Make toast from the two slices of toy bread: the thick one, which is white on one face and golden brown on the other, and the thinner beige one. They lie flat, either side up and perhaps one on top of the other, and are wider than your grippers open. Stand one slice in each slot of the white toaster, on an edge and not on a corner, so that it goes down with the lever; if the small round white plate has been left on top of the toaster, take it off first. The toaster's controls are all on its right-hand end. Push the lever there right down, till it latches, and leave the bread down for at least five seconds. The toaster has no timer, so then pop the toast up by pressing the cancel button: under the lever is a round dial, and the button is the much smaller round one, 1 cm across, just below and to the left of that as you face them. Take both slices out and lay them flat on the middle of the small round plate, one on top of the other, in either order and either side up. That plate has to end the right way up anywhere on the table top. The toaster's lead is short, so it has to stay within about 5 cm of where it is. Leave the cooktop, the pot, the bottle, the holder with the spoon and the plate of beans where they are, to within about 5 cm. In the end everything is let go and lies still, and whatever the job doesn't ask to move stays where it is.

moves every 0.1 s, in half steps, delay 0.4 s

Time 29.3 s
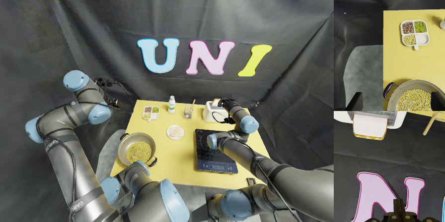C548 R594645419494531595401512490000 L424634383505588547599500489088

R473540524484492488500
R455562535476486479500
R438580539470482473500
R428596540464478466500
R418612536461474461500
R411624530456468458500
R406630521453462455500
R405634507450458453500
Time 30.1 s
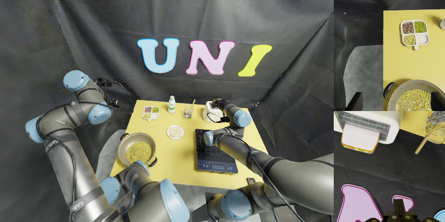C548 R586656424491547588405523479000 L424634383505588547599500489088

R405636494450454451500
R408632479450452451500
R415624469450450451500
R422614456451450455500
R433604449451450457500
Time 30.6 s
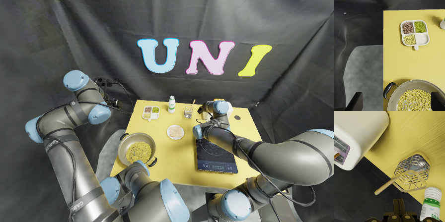C548 R566685429492577563427539443000 L424634383505588547599500489088

R442590445452452461500
R452578444455454464500
R459564447461460469500
R468552450466464474500
R477538459472472479500
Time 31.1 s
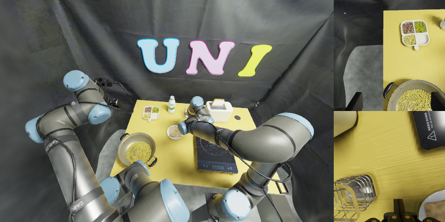C548 R548711420507596528470528409000 L424634383505588547599500489088

R484526469479478485500
R489516482487488491500
R496508491495494497500
hold
hold
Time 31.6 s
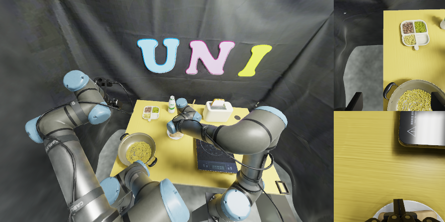C548 R540723409523597504502504400000 L424634383505588547599500489088

hold
hold
R500512500
R502524501
R504534501
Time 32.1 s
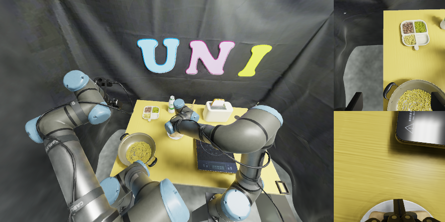C548 R539725408526597502506500400000 L424634383505588547599500489088

R504534499
R504528499
R502522499
R502518499
R502516499
R496512499
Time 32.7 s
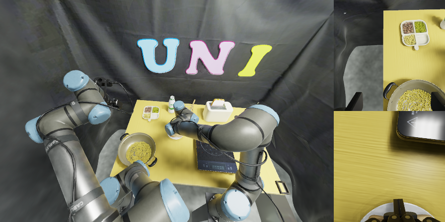C548 R539729408525597502506500400000 L424634383505588547599500489088

R489508499
R485504498
R483504498
R483504498
R483504498
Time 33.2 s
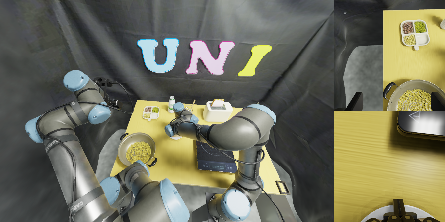C548 R539733408525597502506500400000 L424634383505588547599500489088

R483502498
R484502500
R492488500
R500472500
R494460500498500509540
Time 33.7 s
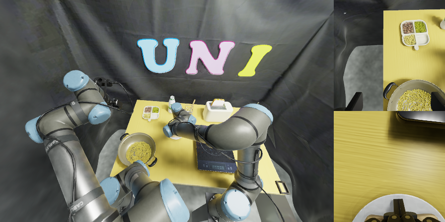C548 R535733407525597502506500400000 L424634383505588547599500489088

R484458500499500519540
R477460500499500527540
R477460500499500527540
R477462500497500528540
R477462500497500528540
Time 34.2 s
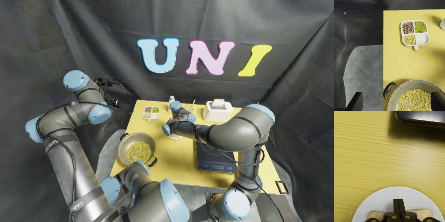C548 R533728407523597501506500400006 L424634383505588547599500489088

R485474500499500519539
R496488501500500508528
R502500499500500500516
hold
hold
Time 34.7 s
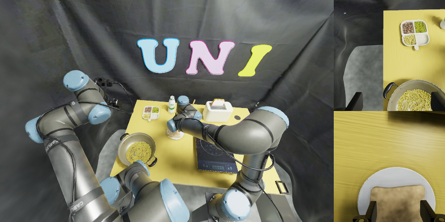C548 R527720407502600500506499400066 L424634383505588547599500489088

hold
R448508499502500506500
R347524493500500516500
R303532484498500523500
R368522485498500515500
R461508494
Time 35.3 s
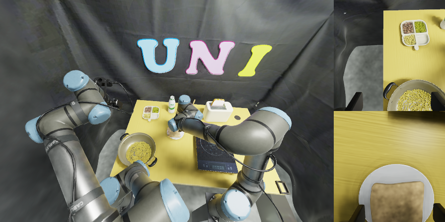C548 R527719407500600500507500400087 L424634383505588547599500489088

hold
hold
hold
R498514501499500498493
R498526501501500498493
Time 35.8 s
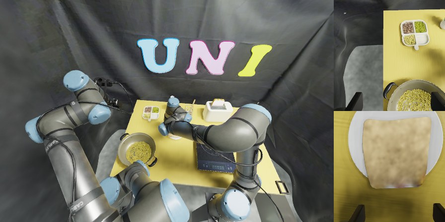C548 R501723405490599499506500400087 L424634383505588547599500489088

R496534501503500497493
R498532499
R498528499501498498500
R499526498501500498507
R499524498501500498507
R499522498499500498507
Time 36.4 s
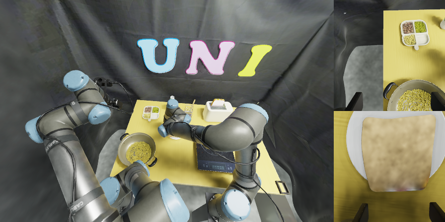C548 R501727405491600501506501400080 L424634383505588547599500489088

R500520500
R500518500
R500516500
R499516498
R499516498
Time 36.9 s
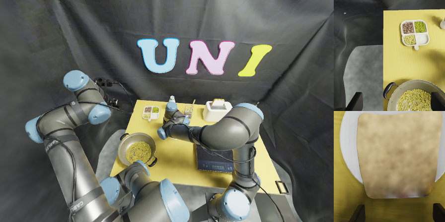C548 R501732405492600501507502400087 L424634383505588547599500489088

R501514498
R499512498
R501510498
R502506499
R506504498
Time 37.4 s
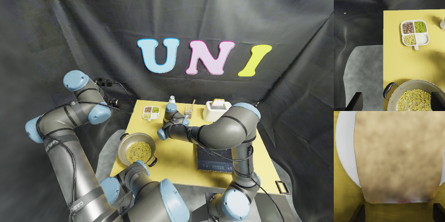C548 R501734405492600501507502400087 L424634383505588547599500489088

R506504500
R508504500
R506502500
R506502500
R504500499
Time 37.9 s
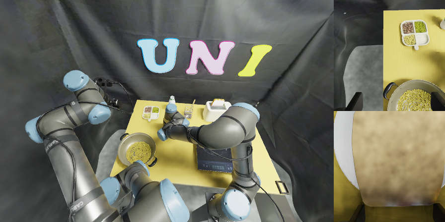C548 R501736405492600501507502400087 L424634383505588547599500489088

R504500499
R506500498
R506500500
R506500500
R506500500
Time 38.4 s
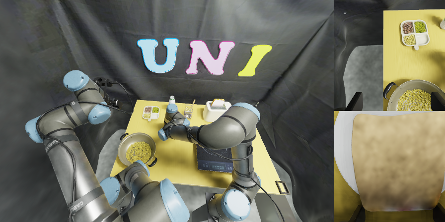C548 R502736405492600501507502400087 L424634383505588547599500489088

R506500500
R506498500
hold
hold
hold
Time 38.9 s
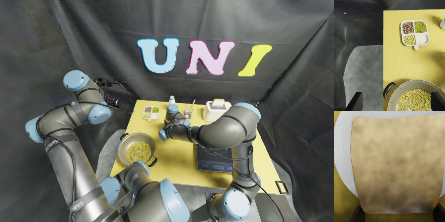C548 R503736405493600501507502400087 L424634383505588547599500489088

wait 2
R500502500
R500504500
R500504500
R502504499
R502506499
R502504499500500500493
R500502500500500500493
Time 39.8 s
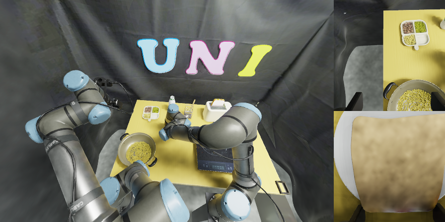C548 R504736405492600501507502400087 L424634383505588547599500489088

R500500500500500500493
R500500500499500498494
R500500500500500500494
R500500500502500499494
hold
hold
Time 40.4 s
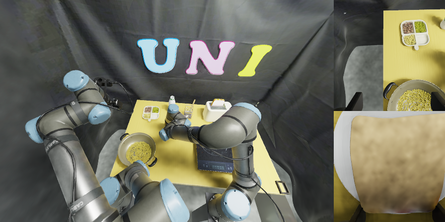C548 R504737405492600501507502400086 L424634383505588547599500489088

hold
hold
R514468505503506503490
R525434510506512507490
R549422522514522513490
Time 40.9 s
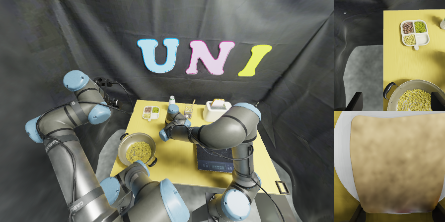C548 R504737405492600502507503400086 L424634383505588547599500489088

R563434527519528516490
R575446532522532519490
R575444532522532519490
R575446534522530519490
R575446532522532519490
R575444532522532521490
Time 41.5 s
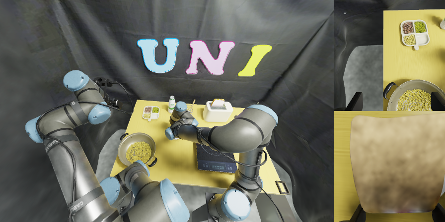C548 R513725409485598512493511401086 L424634383505588547599500489088

R575444532522532521490
R575444534522530521490
R575446534522530521490
R575444534522530521490
R577444532523530523490
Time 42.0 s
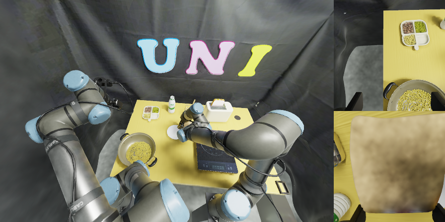C548 R530713416476591533466524409086 L424634383505588547599500489088

R577444532523530523490
R577444532523528523490
R575444534522528521490
R577444533523528523490
R579444533525528522490
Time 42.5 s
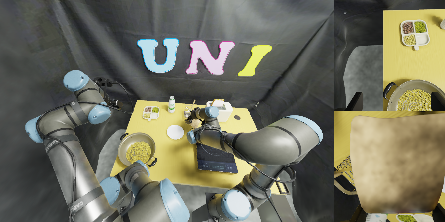C548 R547701424471579555441531425086 L424634383505588547599500489088

R578446531525528522490
R578446531525526522490
R579446533525526524490
R581446532525524524490
R580444535526526522490
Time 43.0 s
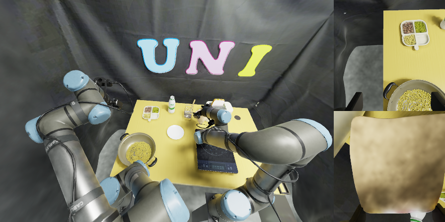C548 R562689431472563572423531444086 L424634383505588547599500489088

R560460525519518518490
R542474518513514511490
R528484511508508508490
R528484513510508508490
R528484513510508508490
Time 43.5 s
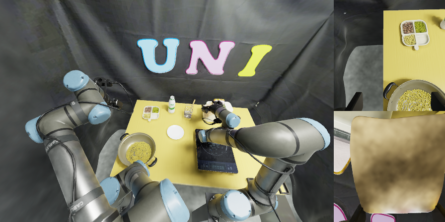C548 R582676439480541589408523468086 L424634383505588547599500489088

R526484512510508508490
R528484511510508508490
R530486513510508508490
R531488515510508508490
R528488513510508508490
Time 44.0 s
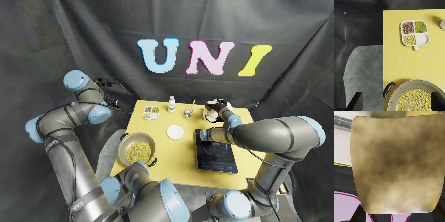C548 R589671441484532593405519477086 L424634383505588547599500489088

R530488513511508510490
R525488510508506508490
R528492511508506508490
R528494513510506508490
R531496515510508508490
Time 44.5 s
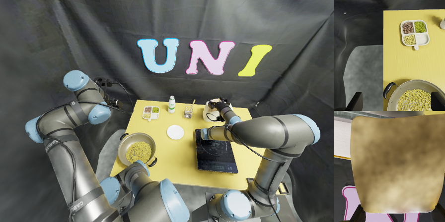C548 R594669444488524596403516484086 L424634383505588547599500489088

R526494512510508508490
R525494510508506506490
R523496510508504506490
R519496509507504504490
R517498508507504504490
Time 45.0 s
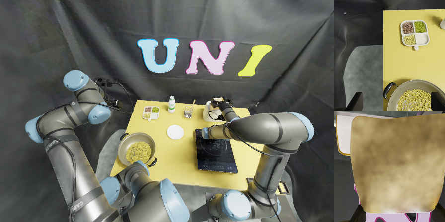C548 R601667447492515599401510490086 L424634383505588547599500489088

R516498506505504505490
R516500506505504505490
R512500507505504503490
R512500507505504503490
R512500505
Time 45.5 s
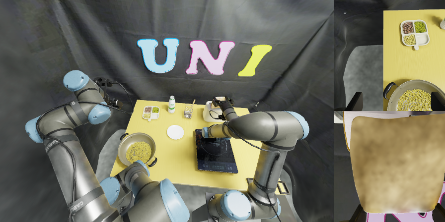C548 R606666448495509599400506494086 L424634383505588547599500489088

R512500505503502503490
R509500504505502503490
R509498504
R509500504
R509500504502502501490
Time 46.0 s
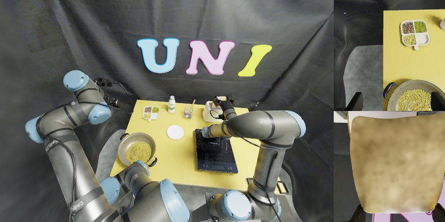C548 R608666449497505600400504497086 L424634383505588547599500489088

R505500505
R505500503
R505500503502502501490
R507500502
R507498504
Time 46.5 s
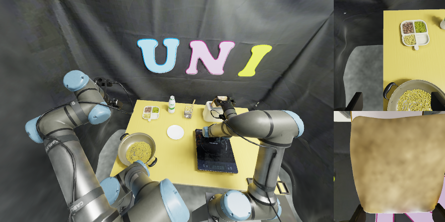C548 R610666450498503600400503498086 L424634383505588547599500489088

R505498505501500502490
R505500505502502501490
R505502503
R507500502502502501490
R505500503
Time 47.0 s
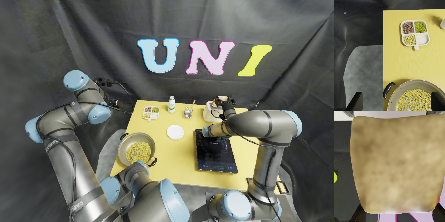C548 R611666450499501600400502499086 L424634383505588547599500489088

R505500503
hold
hold
hold
hold
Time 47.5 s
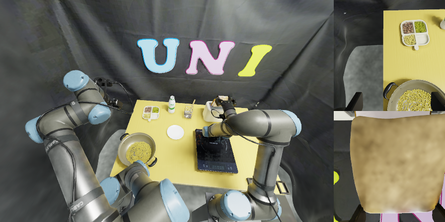C548 R613666451500500600400501500086 L424634383505588547599500489088

R502508499
R506518500498500501490
R504528499
R502532499
R500532500
R500534500
R498532501
R500532500
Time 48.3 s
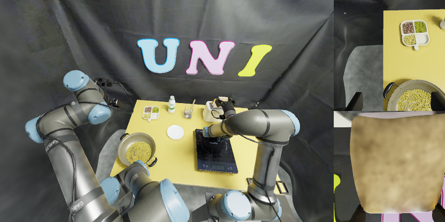C548 R614668451500501600400500500086 L424634383505588547599500489088

R500532500
R500526500
R500520500
R498514501
R498512501
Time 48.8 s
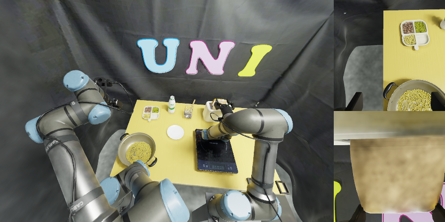C548 R614676451500501600400500500086 L424634383505588547599500489088

R500508500
R500504500
hold
R500502500500500500514
hold
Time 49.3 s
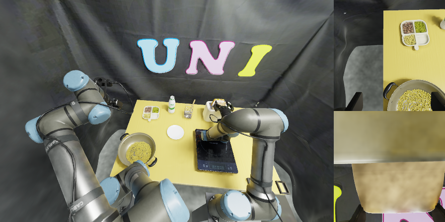C548 R614681451500501600400500500086 L424634383505588547599500489088

hold
R500502500
R500494500
R500486500
R500476500
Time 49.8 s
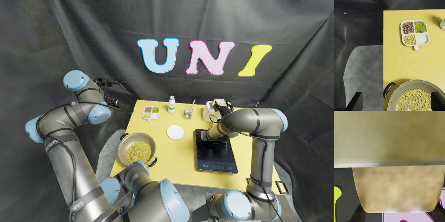C548 R614681451500501600400500500087 L424634383505588547599500489088

R499474498
R500474500
R502476499
R515452500493500506500
R527428501486502510500
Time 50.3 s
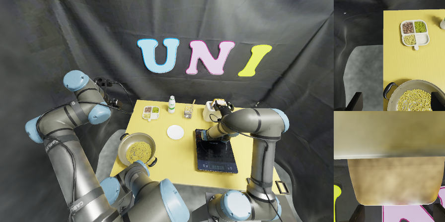C548 R614679451500501600400500500088 L424634383505588547599500489088

R542402501477502516500
R546396502475502517500
R550388501474500519500
R550386501474500519500
R550386501474500519500
